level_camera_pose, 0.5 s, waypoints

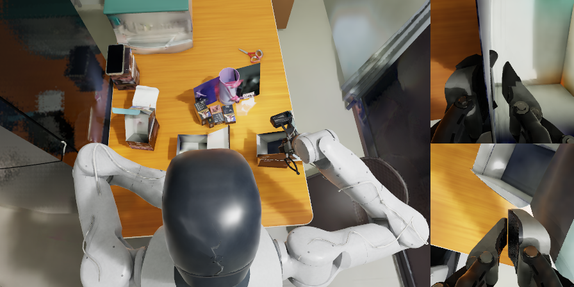R 248 960 383, -15 92 37, 93 0 37, 0. L -52 1140 240, 13 95 29, 99 -14 2, 3. Camera 1242, -1 93 38, 100 1 0
R562740346485592537593500537000 L487785310513595529599486502003

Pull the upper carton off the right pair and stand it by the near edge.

R562740346485592537593500538000 L488790309512595530599486505000
